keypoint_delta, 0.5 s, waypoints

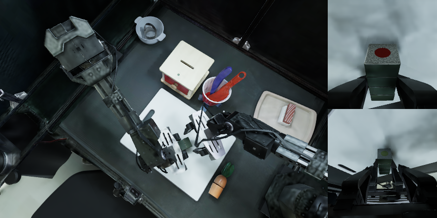R 84 629 38, -34 93 -15, 42 1 -91, 58. L 54 674 25, 34 92 17, -40 -2 91, 35. Camera 703, -2 97 24, 100 2 0

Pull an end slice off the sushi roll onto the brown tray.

R498535500498500504501500495 L500496499515501467487499531
